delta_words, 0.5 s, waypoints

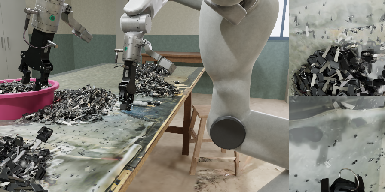R -55 215 796, -10 96 -26, -32 -28 -90, 29. L -277 116 655, -35 93 13, 80 37 -48, 36. Camera 294, 0 23 97, 100 -1 0

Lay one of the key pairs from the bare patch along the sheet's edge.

R left 8 down 12 near 56 ccw 17 tipleft 5 close 11 L right 0 open 1
